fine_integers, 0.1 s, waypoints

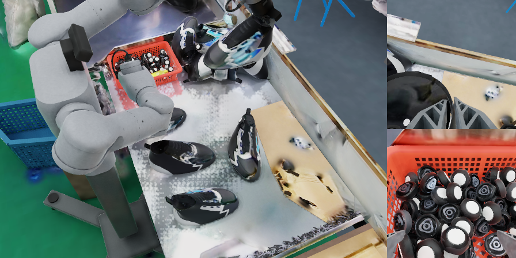R 238 416 78, 13 75 -64, 99 -11 7, 82. L 666 69 431, 50 -3 -87, 18 -97 13, 6. Camera 67 -703 1146, 23 54 -81, 92 -38 0
23818,41640,7807,-18053,-16729,-9100,8186,66621,6868,43065,29393,3252,7780,603

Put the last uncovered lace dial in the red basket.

24166,40961,10145,-18020,-16695,-9031,8232,66633,6857,43097,29328,3358,7795,0
